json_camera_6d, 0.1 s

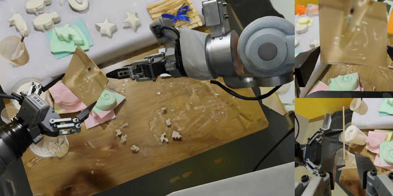R -64 -49 685, -86 11 50, 46 -29 84, 28. L -143 -20 734, 62 -58 53, 75 63 -19, 92. Camera 920, 0 -29 -96
{"right": {"position": [-0.064, -0.049, 0.685], "rotation": [-0.234, -0.952, -0.199, 0.458, -0.289, 0.841], "gripper": 0.028}, "left": {"position": [-0.143, -0.020, 0.734], "rotation": [0.227, -0.515, -0.827, 0.750, 0.634, -0.189], "gripper": 0.092}}

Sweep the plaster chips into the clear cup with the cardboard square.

{"right": {"position": [-0.077, -0.048, 0.692], "rotation": [-0.235, -0.951, -0.200, 0.457, -0.289, 0.841], "gripper": 0.028}, "left": {"position": [-0.143, -0.020, 0.734], "rotation": [0.228, -0.513, -0.827, 0.749, 0.635, -0.188], "gripper": 0.077}}
